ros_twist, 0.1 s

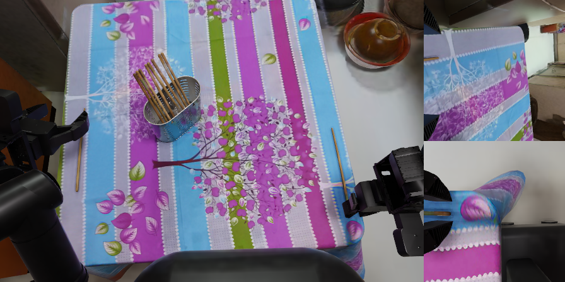R 179 -340 29, -17 1 -99, 2 100 0, 25. L 469 319 117, 76 -25 -60, -29 -96 4, 94. Camera 151 10 769, 30 -3 -95, -9 -100 0

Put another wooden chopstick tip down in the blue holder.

right_twist: {linear: {x: 0.008, y: 0.017, z: -0.052}, angular: {x: 0.02, y: 0.01, z: -0.09}}
right_gripper: {position: 0.018}
left_twist: {linear: {x: 0.000, y: 0.000, z: 0.000}, angular: {x: 0.00, y: 0.00, z: 0.00}}
left_gripper: {position: 0.094}
